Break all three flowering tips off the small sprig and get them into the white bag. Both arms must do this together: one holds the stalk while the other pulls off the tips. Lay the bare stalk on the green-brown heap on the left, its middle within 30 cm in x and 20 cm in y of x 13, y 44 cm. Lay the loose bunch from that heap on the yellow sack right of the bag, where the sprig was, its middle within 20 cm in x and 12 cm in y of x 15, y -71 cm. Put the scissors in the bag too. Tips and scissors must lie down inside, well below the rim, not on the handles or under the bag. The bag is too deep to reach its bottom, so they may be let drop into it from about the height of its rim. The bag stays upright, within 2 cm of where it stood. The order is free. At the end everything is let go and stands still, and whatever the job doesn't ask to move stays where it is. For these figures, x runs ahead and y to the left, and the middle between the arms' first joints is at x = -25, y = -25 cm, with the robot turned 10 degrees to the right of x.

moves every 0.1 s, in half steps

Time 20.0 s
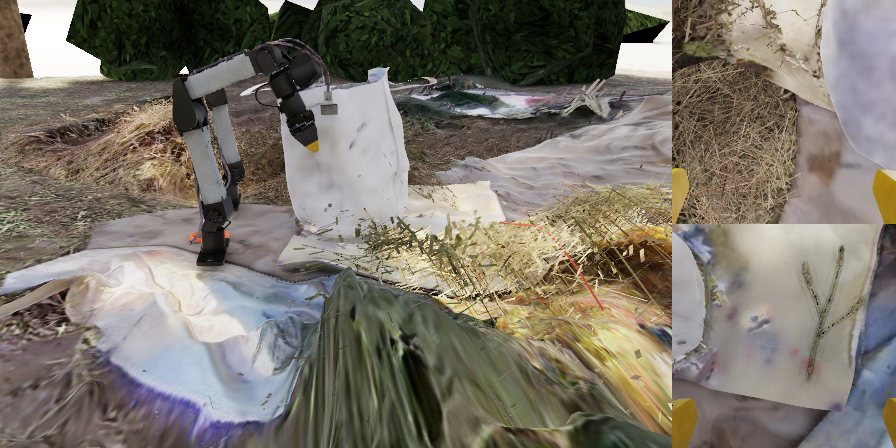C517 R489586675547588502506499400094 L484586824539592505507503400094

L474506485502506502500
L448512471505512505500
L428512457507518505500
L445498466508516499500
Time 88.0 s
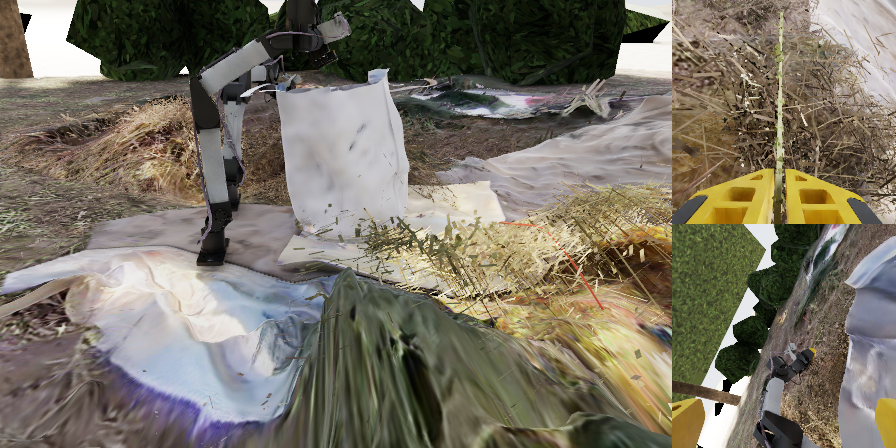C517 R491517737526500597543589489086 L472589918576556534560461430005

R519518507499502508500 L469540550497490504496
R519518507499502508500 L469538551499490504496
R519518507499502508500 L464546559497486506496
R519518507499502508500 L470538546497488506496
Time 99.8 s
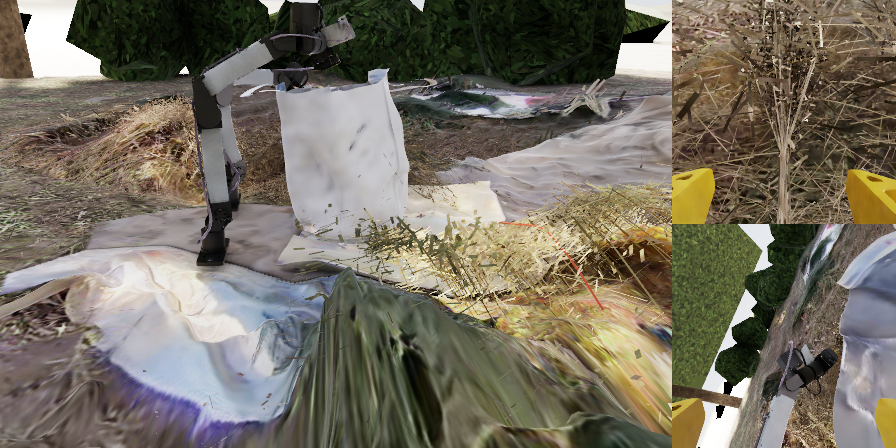C517 R494519738526501596541591488086 L476594884532569565588504453067

hold
hold
hold
L495532491489500506495
L493562485478502510495
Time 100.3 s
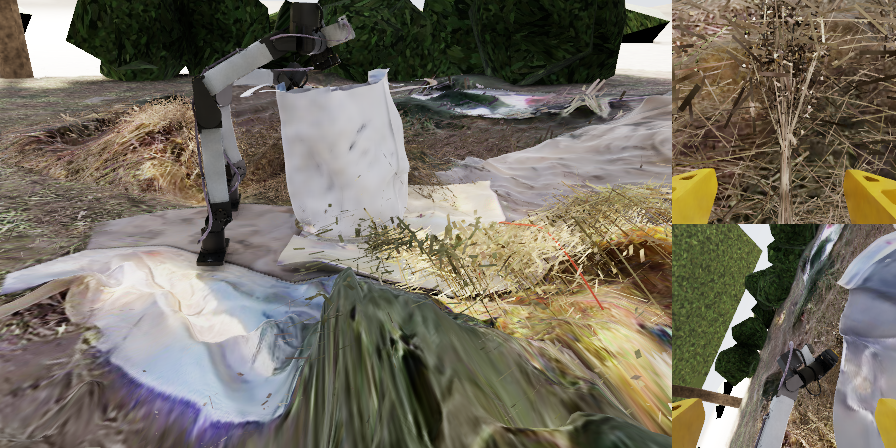C517 R494519738526501596541591488086 L475596883530571564588505453063

L494576485473502514500
L498586487471504513500
L502596490469504515500
L500598488469504515500
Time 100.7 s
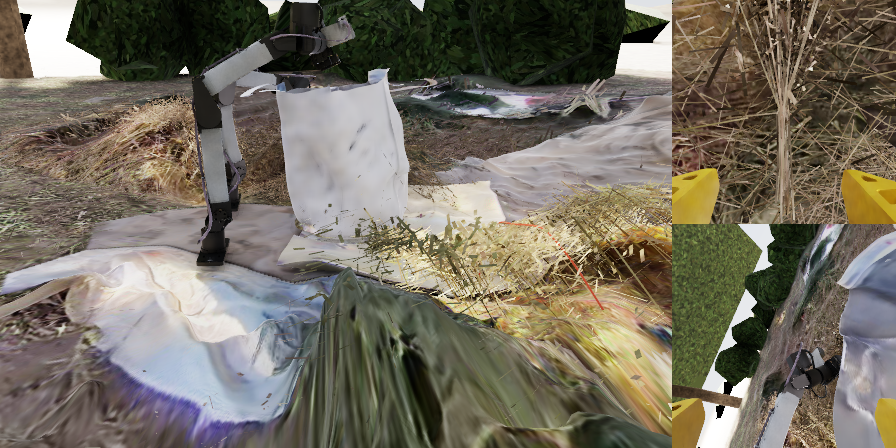C517 R494519738526501596541591488086 L474608880525581553587506450062

L503586496476502508500
L506570503483500503500
L507558509490500500500
L506548513492500501500
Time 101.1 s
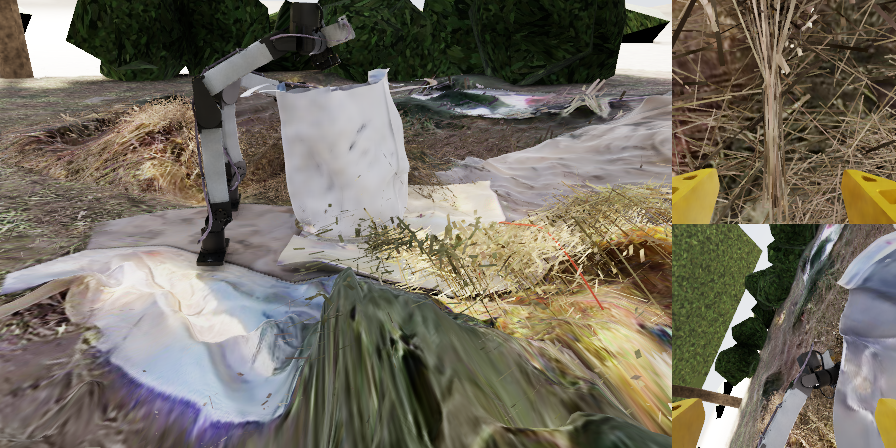C517 R494519738526501596541591488086 L475618879523585547586506449062

L502538511492498501500
L502534513494498501500
L502532514
L502534514
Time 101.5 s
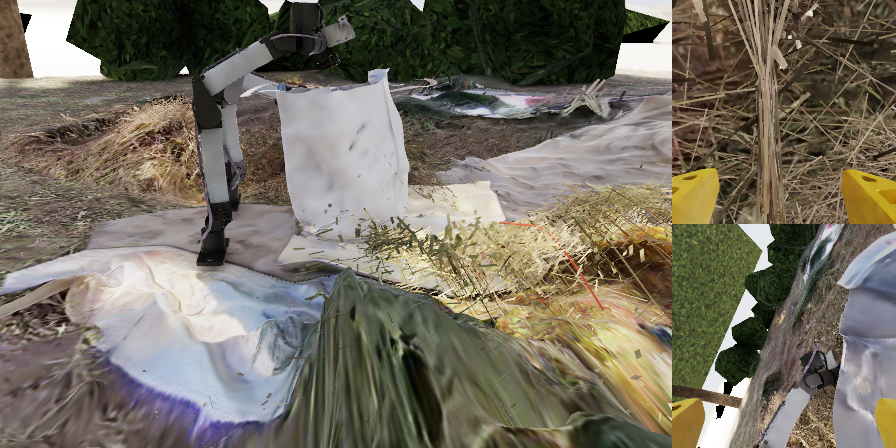C517 R494519738526501596541591488086 L476621880522586547586506449062

L500536514
L500534514
L500532512
L500526512
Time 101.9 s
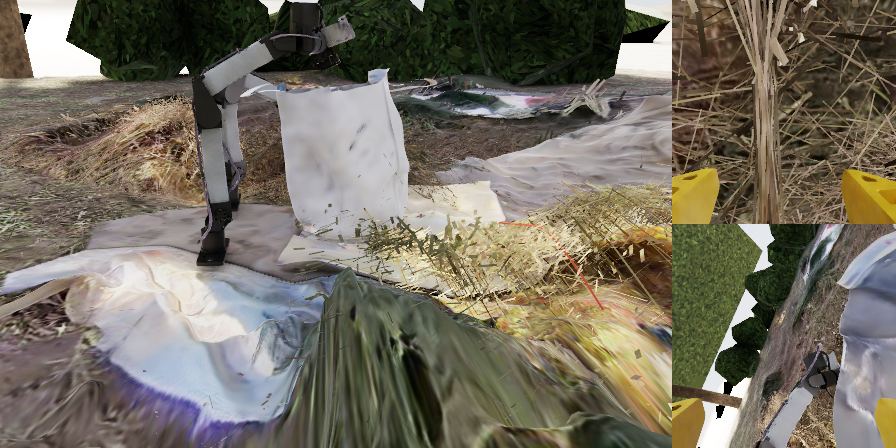C517 R494519738526501596541591488086 L476624881522586547586506449062

L498522510
L498518510
L498518510
L500516510
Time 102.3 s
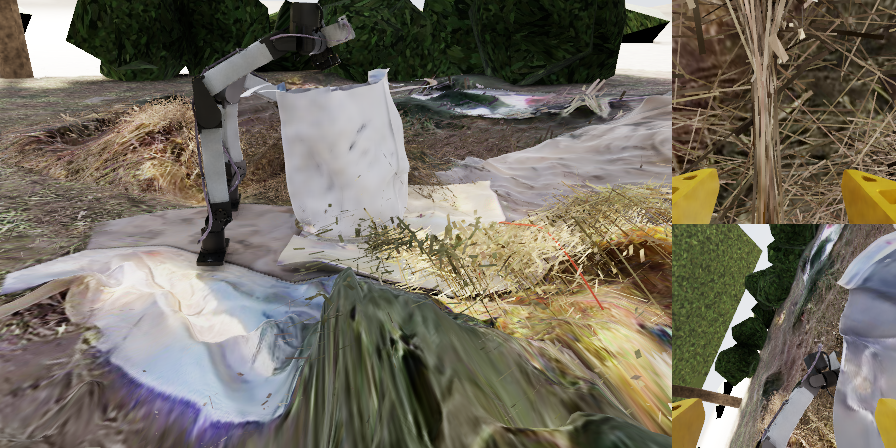C517 R494519738526501596541591488086 L476624881522586546586506449062

L498516510
L499514508
L501510506
L501510506
L501510506
L501510506
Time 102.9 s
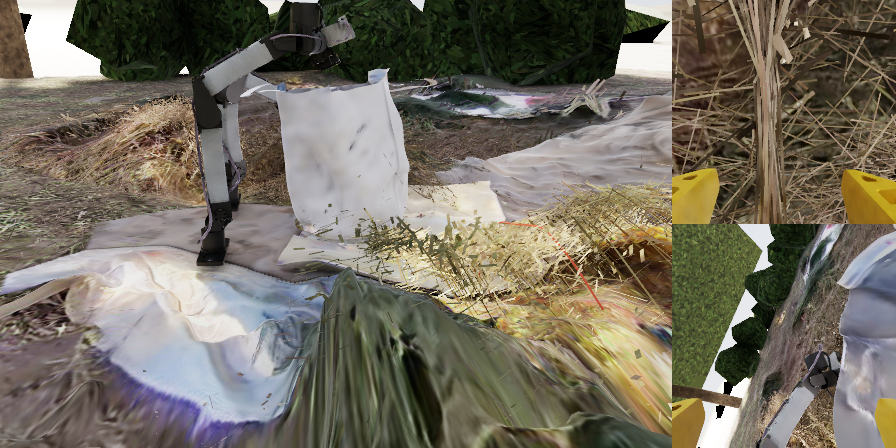C517 R494519738526501596541591488086 L476625881522586546586505449062

L501510506
L499508504
L500504502
hold
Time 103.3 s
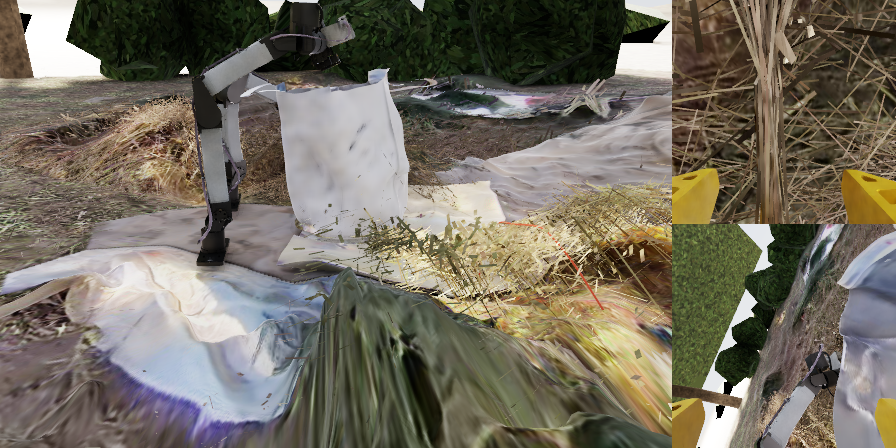C517 R494519738526501596541591488086 L476626882522587545586505450062

hold
L500502502500500500460
L500502502500500500460
L498502500500500500460
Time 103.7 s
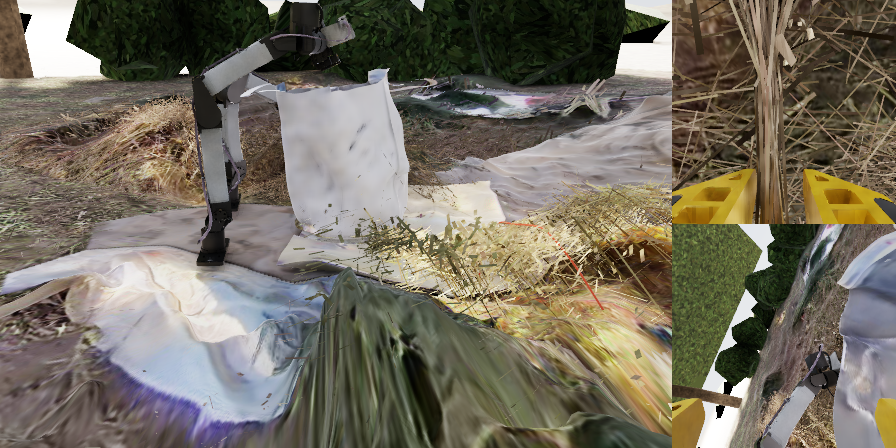C517 R494519738526501596541591488086 L476626882522586545586504450016

L498502500500500500477
L500502500500500500492
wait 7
L500474498
L500450498
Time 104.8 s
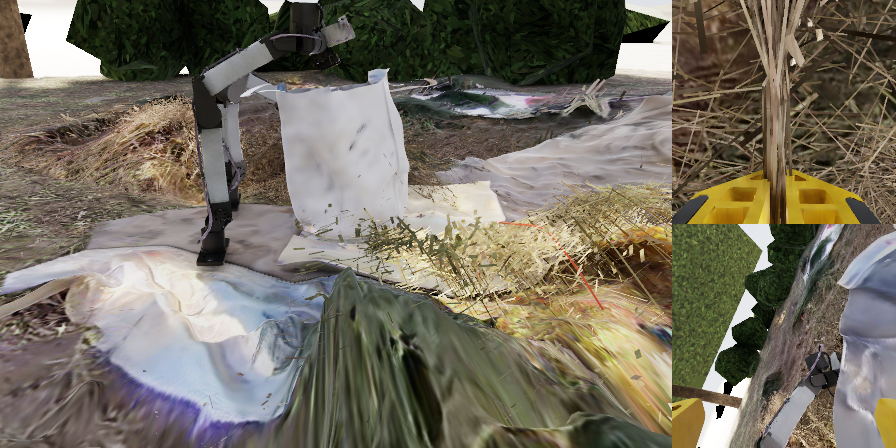C517 R494519738526501596541591488086 L475626882521587545587504450004

L512418488492508486497
L524396480489516472497
L538380466485520459497
L548362455486524451497
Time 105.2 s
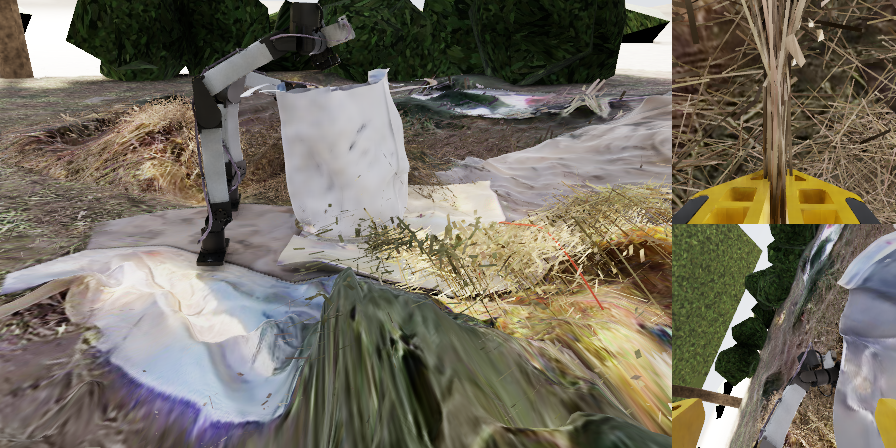C517 R494519738526501596541591488086 L477619877528590532584493446004

L555344451487526445497
L554338444487524443497
L552340436487524443497
L547344427485524445497
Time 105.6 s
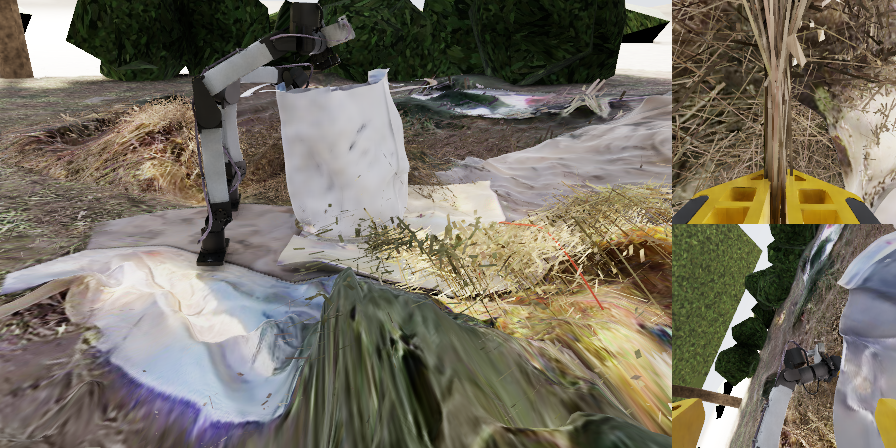C517 R494519738526501596541591488086 L484603869550585518573469439004

L544342418485526447497
L533372439491520458497
L530370432491522456497
L529364416487524455497
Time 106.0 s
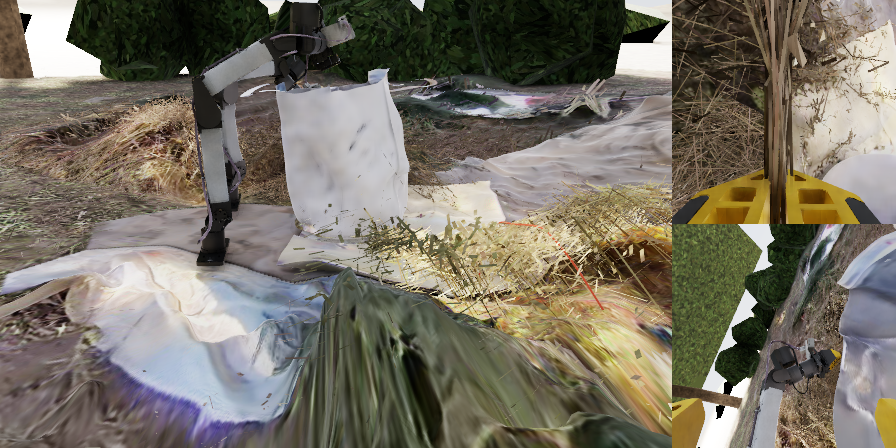C517 R494519738526501596541591488086 L488590862565576505562451438004

L532346398486530453497
L523366415493524460497
L518366408493526458497
L513366399491528460497
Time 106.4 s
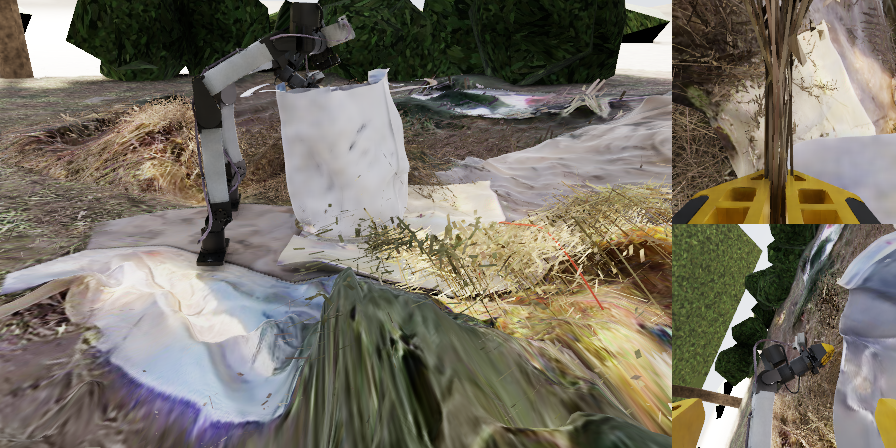C517 R494519738526501596541591488086 L493577851576564492546438437004

L512354380487532457497
L502376403494526464497
L495376398492526464497
L495374390492528464497
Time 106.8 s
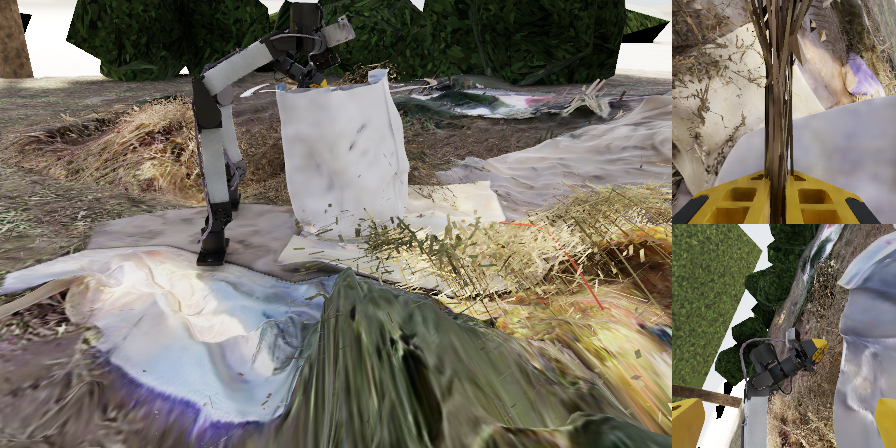C517 R494519738526501596541591488086 L496565839582553479530428438004

L494362371490532462497
L487384398495526469497
L477386395493526468497
L477388386493528468497
